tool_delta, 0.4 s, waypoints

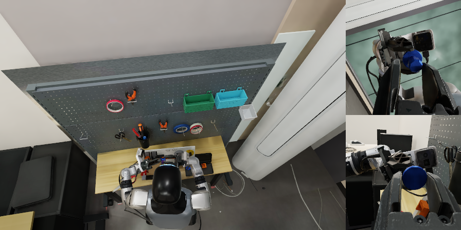R -41 1006 380, -98 -20 2, 3 -4 100, 25. L -69 1013 381, 93 -26 26, -12 -89 -45, 25. Camera 1328, 0 82 57, 100 0 0

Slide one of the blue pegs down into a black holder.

R500500500500501500489 L500504508499501500501
